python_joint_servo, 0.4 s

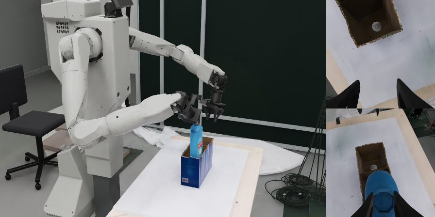R joints -19 -32 19 104 10 -40 75, 572 -107 319, 18 68 -71, 97 -24 2, 25. L joints 65 41 -79 -88 -2 18 78, 595 116 257, -10 -22 -97, -91 42 0, 44. Camera 986 -1642 965, -33 88 -34, 94 35 0
right.servo_j([-0.332, -0.554, 0.325, 1.813, 0.170, -0.706, 1.315])
right.gripper.move(0.025)
left.servo_j([1.134, 0.722, -1.383, -1.531, -0.038, 0.306, 1.363])
left.gripper.move(0.044)

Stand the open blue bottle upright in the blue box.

right.servo_j([-0.270, -0.525, 0.339, 1.737, 0.182, -0.608, 1.258])
right.gripper.move(0.015)
left.servo_j([1.133, 0.722, -1.387, -1.535, -0.042, 0.318, 1.362])
left.gripper.move(0.046)
